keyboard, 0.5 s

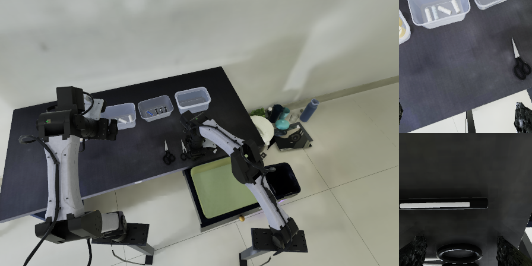R -12 945 498, -15 99 -6, 28 -1 -96, 60. L -320 644 428, 1 86 51, 100 1 -5, 94. Camera 960, 2 84 55, 100 -2 0

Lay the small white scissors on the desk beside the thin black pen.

R> d4 r40 w5 i1
